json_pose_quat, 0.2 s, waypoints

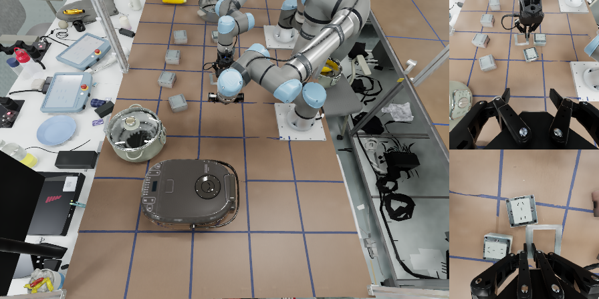R 426 118 93, 0 0 -100, 99 14 0, 15. L 426 452 256, 0 -50 -87, -100 -1 0, 88. Camera 469 1124 1033, -4 -48 -87, -100 0 5
{"right": {"position": [0.426, 0.118, 0.093], "rotation": [0.001, -0.657, -0.754, 0.002], "gripper": 0.015}, "left": {"position": [0.426, 0.452, 0.256], "rotation": [0.182, 0.686, -0.680, 0.181], "gripper": 0.088}}

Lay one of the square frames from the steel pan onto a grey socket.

{"right": {"position": [0.365, 0.180, 0.083], "rotation": [0.001, -0.596, -0.803, 0.002], "gripper": 0.000}, "left": {"rotation": [0.184, 0.691, -0.676, 0.178]}}
